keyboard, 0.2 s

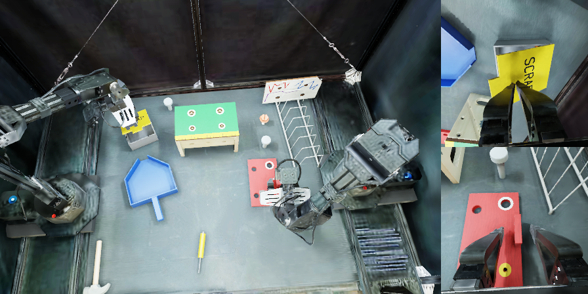R 178 953 323, -4 62 79, 100 0 5, 40. L -302 872 501, 0 100 0, -44 0 90, 0. Camera 983, -1 91 42, 100 2 0

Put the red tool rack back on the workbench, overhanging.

L> d1 f12 s2
